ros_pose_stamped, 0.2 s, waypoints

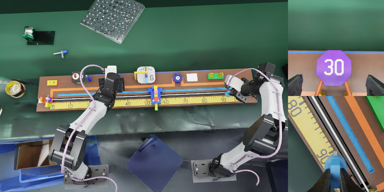R 351 -419 106, 16 28 -95, 86 -51 -1, 9. L 454 165 98, 71 1 -71, 0 -100 -1, 69. Camera 81 24 1084, 27 -1 -96, -5 -100 0
right_pose: {position: {x: 0.3507, y: -0.4190, z: 0.1064}, orientation: {x: -0.856, y: -0.490, z: -0.141, w: 0.085}}
right_gripper: {position: 0.0094}
left_pose: {position: {x: 0.4536, y: 0.1649, z: 0.0981}, orientation: {x: -0.924, y: 0.004, z: -0.383, w: 0.004}}
left_gripper: {position: 0.0685}

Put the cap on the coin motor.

right_pose: {position: {x: 0.3754, y: -0.3825, z: 0.1158}, orientation: {x: -0.828, y: -0.530, z: -0.156, w: 0.093}}
right_gripper: {position: 0.0000}
left_pose: {position: {x: 0.4530, y: 0.1654, z: 0.0976}, orientation: {x: -0.924, y: -0.001, z: -0.382, w: 0.007}}
left_gripper: {position: 0.0684}
